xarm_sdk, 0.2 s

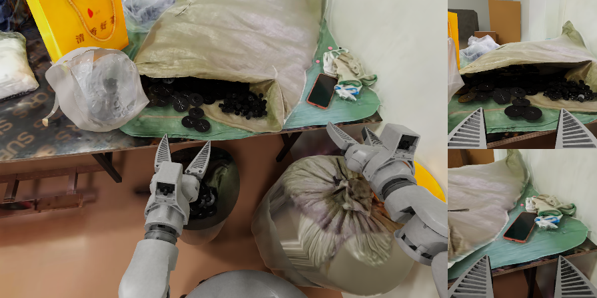R 651 -268 110, 87 -19 -46, -21 -98 1, 90. L 642 171 87, 94 -20 -27, -21 -98 0, 100. Camera 340 158 601, 47 -14 -87, -10 -99 10
right.set_servo_cartesian([651.3, -268.1, 110.0, 178.9, -62.5, -11.4])
right.set_gripper_position(640)
left.set_servo_cartesian([641.7, 171.5, 87.5, 179.5, -74.5, -11.5])
left.set_gripper_position(705)

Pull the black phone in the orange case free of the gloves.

right.set_servo_cartesian([687.0, -263.8, 102.1, 178.7, -62.0, -11.7])
right.set_gripper_position(653)
left.set_servo_cartesian([676.0, 166.4, 75.3, 180.1, -74.9, -12.0])
left.set_gripper_position(711)
